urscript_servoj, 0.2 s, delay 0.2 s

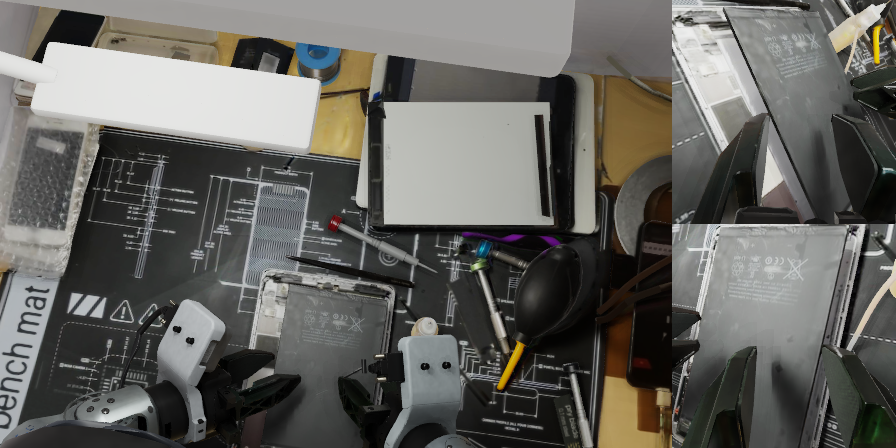R joints -6 -55 20 -37 89 37 -23, 193 -87 41, 46 51 -73, 24 -86 -45, 35. L joints 3 7 -8 -45 -37 72 -5, 189 -5 44, 49 -70 -52, -43 -72 55, 36. Camera 121 -73 819, 27 5 -96, 19 -98 0
servoj([-0.1028, -0.9550, 0.3553, -0.6421, 1.5555, 0.6474, -0.3941]) # right
rq_move(145) # right
servoj([0.0573, 0.1219, -0.1316, -0.7780, -0.6437, 1.2490, -0.0848]) # left
rq_move(144) # left

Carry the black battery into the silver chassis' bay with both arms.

servoj([-0.0837, -0.9290, 0.3792, -0.6114, 1.5039, 0.6352, -0.3300]) # right
rq_move(150) # right
servoj([0.0980, 0.1526, -0.2012, -0.7175, -0.6083, 1.1357, -0.1402]) # left
rq_move(149) # left
